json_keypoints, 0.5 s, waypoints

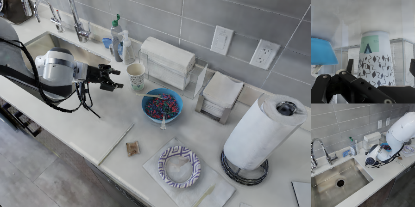R 742 67 66, 68 -58 -45, 65 76 -1, 88. Camera 290 -451 724, 51 36 -78, 58 -81 0
{"arm": {"points": [660.0, 136.1, 119.6, 706.9, 25.6, 65.9, 776.4, 107.8, 65.3]}}

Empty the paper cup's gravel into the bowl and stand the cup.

{"arm": {"points": [716.6, 104.9, 118.0, 756.4, -8.2, 63.8, 830.9, 70.1, 62.9]}}
